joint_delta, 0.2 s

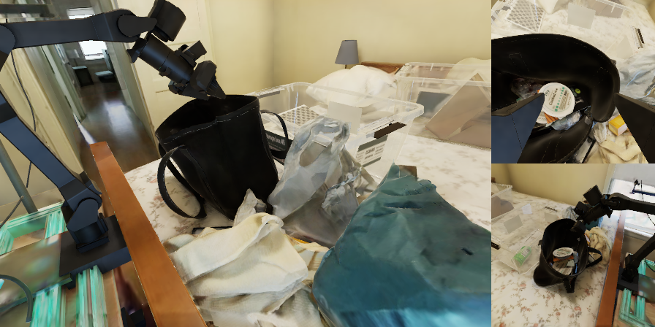R joints 9 76 78 -46 12 -6, 370 25 349, 72 -8 -69, 9 -97 21, 86. Camera 112 -554 509, 44 74 -51, 84 -54 -6

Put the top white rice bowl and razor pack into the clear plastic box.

R519516501499521477500
